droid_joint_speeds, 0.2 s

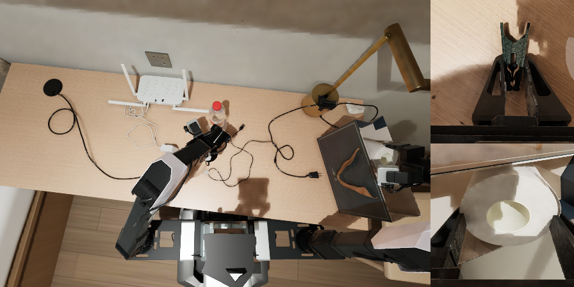R joints -43 99 -114 86 26 -139, 274 -466 256, 42 10 -90, 89 16 43, 74. L joints -41 130 -88 25 40 -62, 404 112 18, 54 28 -80, 47 -88 0, 18. Camera 185 39 865, 22 0 -98, 0 -100 0

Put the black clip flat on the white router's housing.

[0.41, 0.31, 0.05, 0.00, -0.53, 0.26, 0.65, 0.00, 0.00, 0.01, -0.02, 0.00, 0.00, 1.00]
